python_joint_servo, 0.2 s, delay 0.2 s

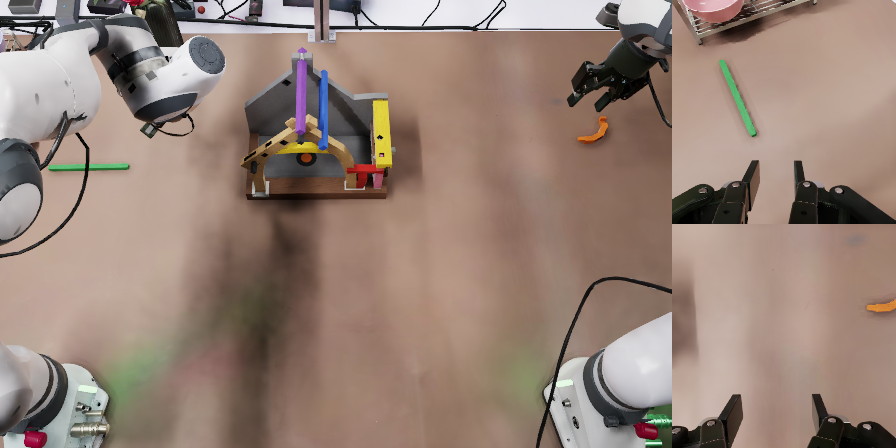R joints 18 0 -24 -122 16 119 -16, 531 -530 259, -1 24 -97, 3 -97 -24, 61. L joints -45 18 18 -118 37 126 -115, 562 381 155, 22 52 -83, 90 -44 -4, 32. Camera -188 0 1147, 45 -2 -89, -1 -100 1
right.servo_j([0.310, -0.006, -0.422, -2.127, 0.276, 2.072, -0.273])
right.gripper.move(0.061)
left.servo_j([-0.783, 0.311, 0.319, -2.065, 0.649, 2.207, -2.013])
left.gripper.move(0.032)

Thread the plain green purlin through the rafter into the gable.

right.servo_j([0.310, -0.007, -0.422, -2.122, 0.269, 2.072, -0.270])
right.gripper.move(0.060)
left.servo_j([-0.837, 0.504, 0.363, -1.972, 0.698, 2.027, -2.290])
